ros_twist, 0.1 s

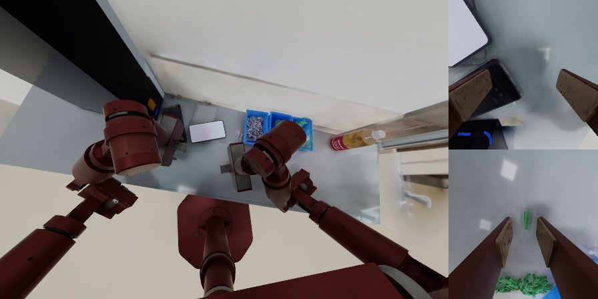R 405 -95 29, 0 0 -100, 100 6 0, 26. L 501 116 46, 0 0 -100, -93 37 0, 74. Base. Head -8 80. Camera 396 -12 531, 17 -11 -98, -10 -99 9

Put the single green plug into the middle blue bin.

right_twist: {linear: {x: 0.011, y: 0.011, z: -0.013}, angular: {x: 0.02, y: -0.01, z: 0.03}}
right_gripper: {position: 0.024}
left_twist: {linear: {x: 0.000, y: 0.000, z: 0.000}, angular: {x: 0.00, y: 0.00, z: 0.00}}
left_gripper: {position: 0.074}
cmd_vel: {linear: {x: 0.000, y: 0.000}, angular: {z: 0.00}}
head: {pan: 0.00, tilt: 0.00}
